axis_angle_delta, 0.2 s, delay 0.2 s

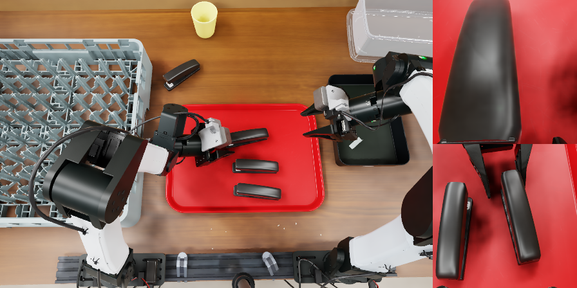R 306 -178 170, -1 79 -62, 100 0 -2, 48. L 307 -4 24, 16 -87 -47, -99 -17 -1, 47. Camera 64 30 785, 31 0 -95, -2 -100 0

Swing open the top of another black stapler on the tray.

right position: 0.0 0.0 0.0; gripper: 4.8
left position: 0.7 -0.1 -0.8; rotation: 0.33 0.62 0.72 1.9; gripper: 4.8
